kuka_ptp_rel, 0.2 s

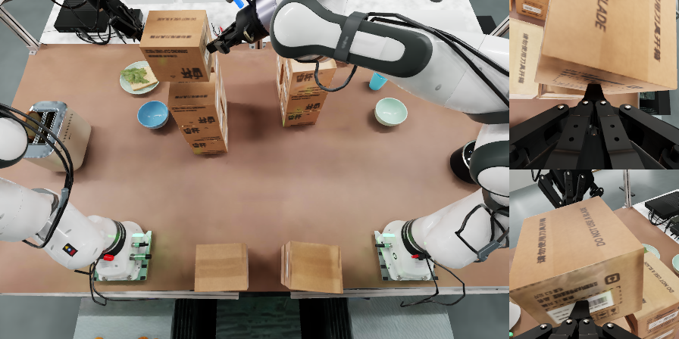R joints 35 13 18 -91 39 146 -40, 445 135 515, 12 80 -59, 94 -29 -20, 0. L joints -39 4 35 -89 -41 72 67, 467 311 512, -37 -57 -73, -87 -5 48, 1. Camera -96 15 1025, 36 1 -93, 0 -100 -1

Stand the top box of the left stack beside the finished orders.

R: PTP_REL {A1 0.68, A2 -3.79, A3 0.79, A4 -4.71, A5 0.62, A6 2.03, A7 1.18}
L: PTP_REL {A1 -0.30, A2 -5.55, A3 -2.38, A4 -5.46, A5 2.05, A6 2.55, A7 -1.72}
L: GRIP(0.0)
